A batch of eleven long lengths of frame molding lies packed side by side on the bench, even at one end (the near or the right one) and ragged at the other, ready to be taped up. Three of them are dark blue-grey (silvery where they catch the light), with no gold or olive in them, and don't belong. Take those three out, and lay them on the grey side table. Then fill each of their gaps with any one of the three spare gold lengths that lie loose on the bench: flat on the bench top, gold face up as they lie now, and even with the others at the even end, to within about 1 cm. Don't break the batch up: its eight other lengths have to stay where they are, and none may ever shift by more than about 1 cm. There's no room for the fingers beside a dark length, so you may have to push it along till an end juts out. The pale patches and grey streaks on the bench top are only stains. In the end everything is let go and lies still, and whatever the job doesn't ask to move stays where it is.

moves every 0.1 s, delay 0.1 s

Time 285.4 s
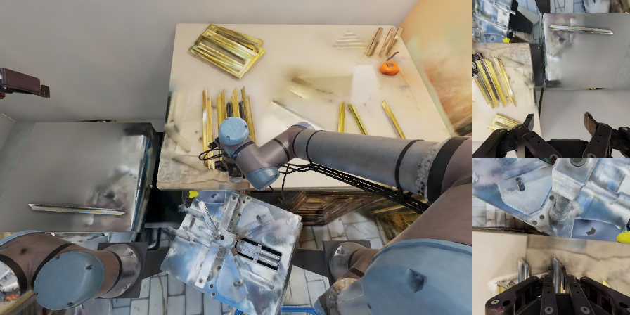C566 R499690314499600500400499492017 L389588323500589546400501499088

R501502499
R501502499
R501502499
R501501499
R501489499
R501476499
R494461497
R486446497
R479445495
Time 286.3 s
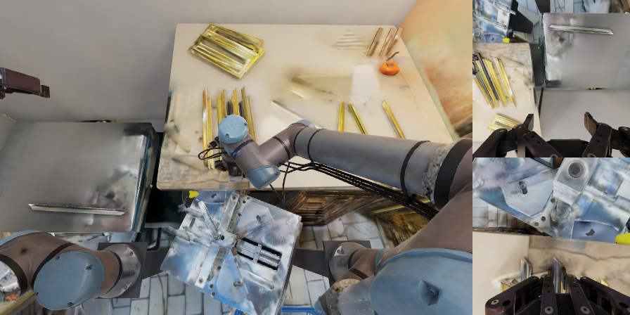C566 R498685313500600500400500491017 L389588323500589546400501499088

R474447494
R471451493
R469454492
R476465494
R483475496
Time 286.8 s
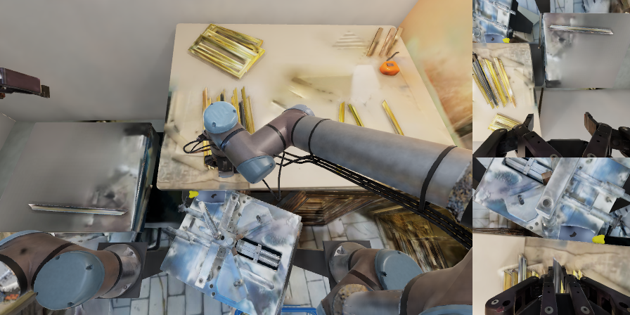C566 R491671311500600500400500491017 L389588323500589546400501499088

R490484497
R494491499
R497494499
R498496500
R499496500
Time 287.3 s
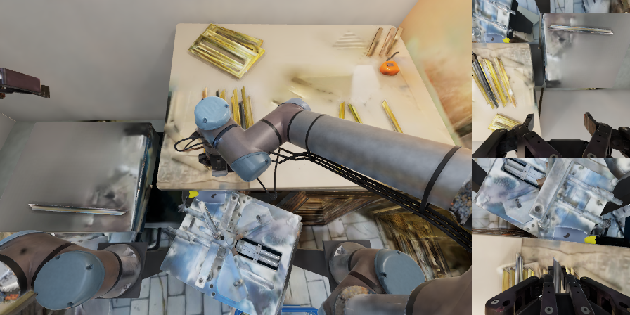C566 R488667311500600500400500491017 L389588323500589546400501499088

R500497500
hold
hold
hold
hold
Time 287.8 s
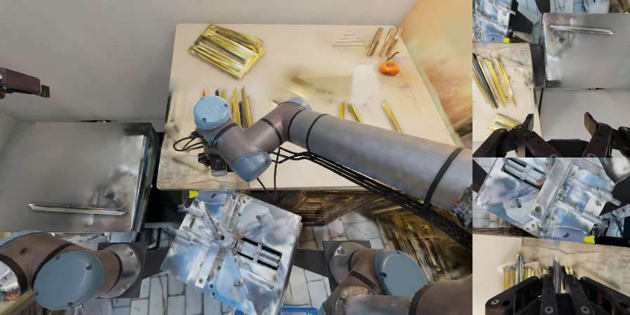C566 R488666311500600500400500491017 L389588323500589546400501499088

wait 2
R496502501499499500490
R486501504499495500490
R469502508500488500490
R448503511500480500490
R427505513500472500490
R407508512500465500490
R390514508500458500490
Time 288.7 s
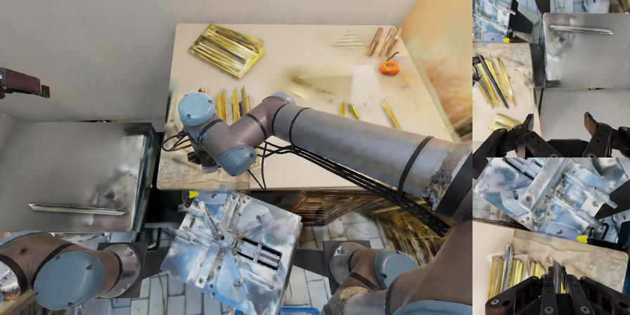C566 R474667314500600500404500473017 L389588323500589546400501499088

R376520501500453500490
R401518497500462500490
R396524489500460500490
R391531480500457500490
R381538469500453499490
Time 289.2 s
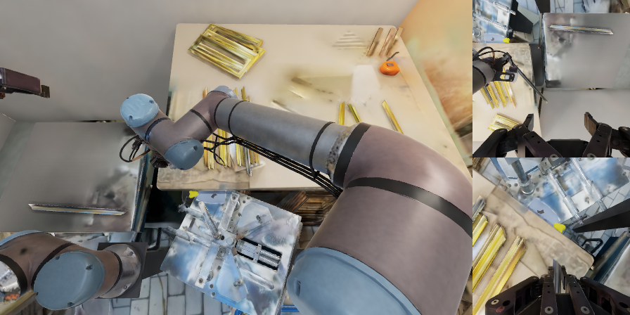C566 R442672314499600500424500435017 L389588323500589546400501499088

R406533472500462499490
R405538463500460499490
R408542455499460499490
R408546448499458500490
R413548443499459500490
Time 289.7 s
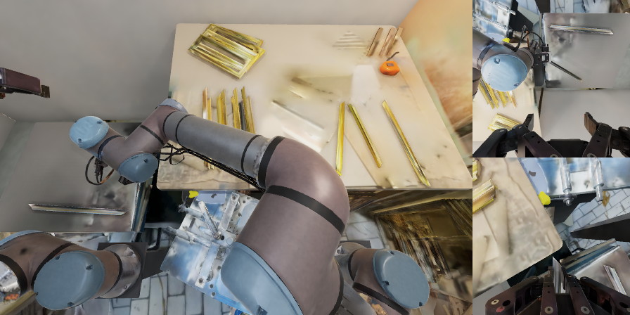C566 R411683305500600500459500409017 L389588323500589546400501499088

R424546443500463500490
R439541448500469500490
R456532459500477500490
R472522473500485499490
R484514484500491499490
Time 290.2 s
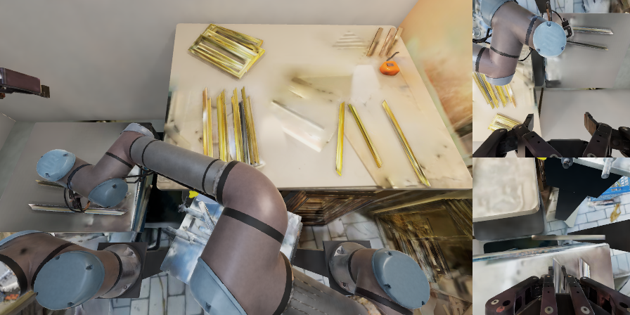C566 R391694290500600500491500400017 L389588323500589546400501499088

R492508491500495499490
R497505495
R499504497
R500503498
R500503499
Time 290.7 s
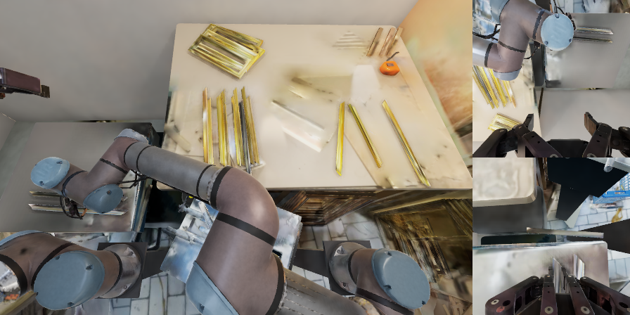C566 R389696288500600500495500400017 L389588323500589546400501499088

hold
hold
hold
hold
hold
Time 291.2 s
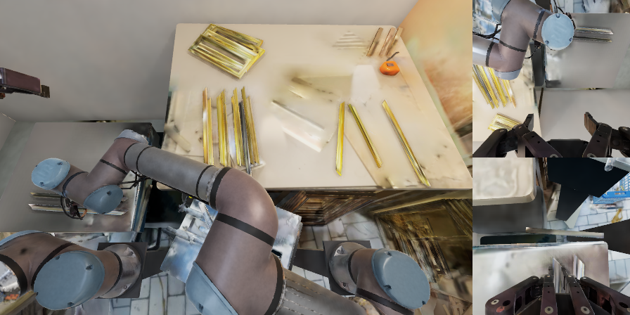C566 R389696288501600500495500400017 L389588323500589546400501499088

hold
R500505500
R500511500
R500513500
R500512500500500500523
R500508500500500500523
R500505500500500500523
R501503500500500500523
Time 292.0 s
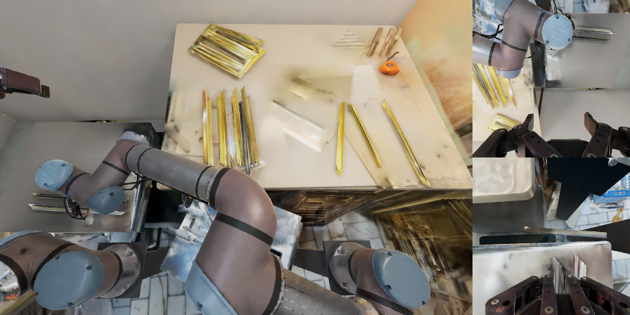C566 R389699288500600500495500400025 L389588323500589546400501499088

R501502500500500500514
hold
hold
hold
hold
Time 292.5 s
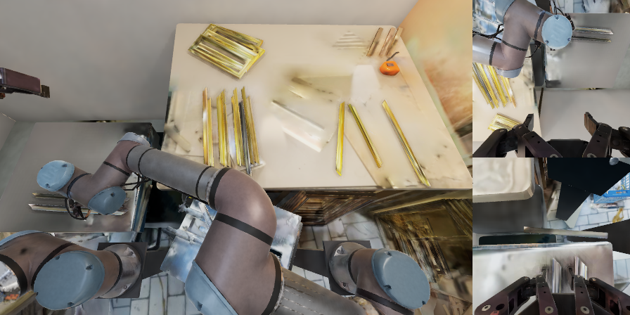C566 R390700288500600500495500400039 L389588323500589546400501499088

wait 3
R499489500
R499479500
R503469503500500500506
R506460506500500501506
R514455512500500501506
R522451518500500500506
R520462515
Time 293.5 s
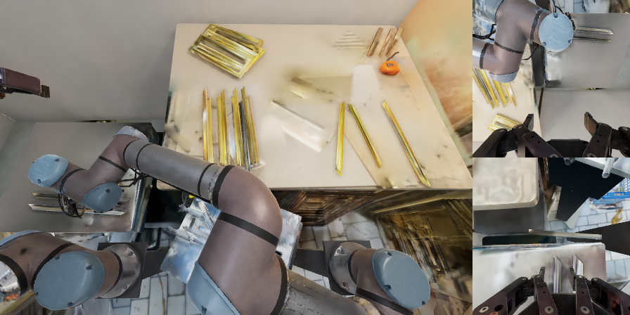C566 R392690290500600500495500400045 L389588323500589546400501499088

R515473511
R509484507
R505491503
R502495502
R501497501
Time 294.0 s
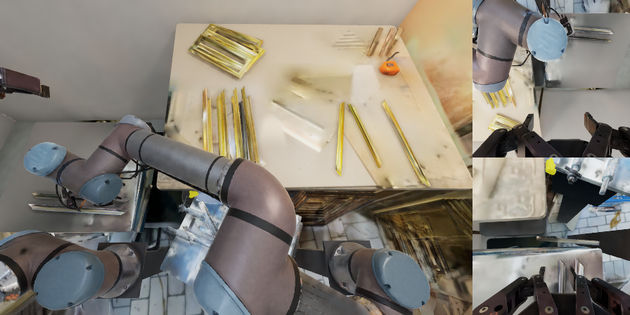C566 R395683292501600500495500400045 L389588323500589546400501499088

hold
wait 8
R500502499
R500502499
R500502499
hold
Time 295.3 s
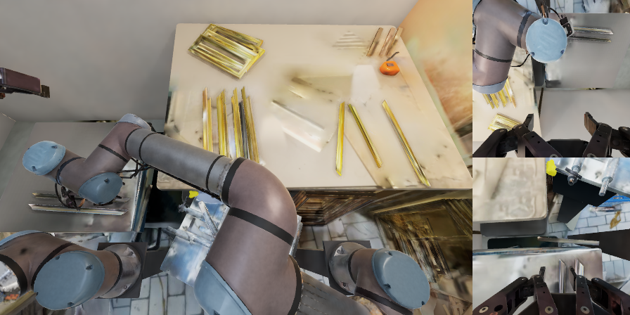C566 R395683292500600500495500400045 L389588323500589546400501499088

hold
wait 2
R503499503500502500500
R510498511500505500500
R521496522500509500500
R536492537500515501500
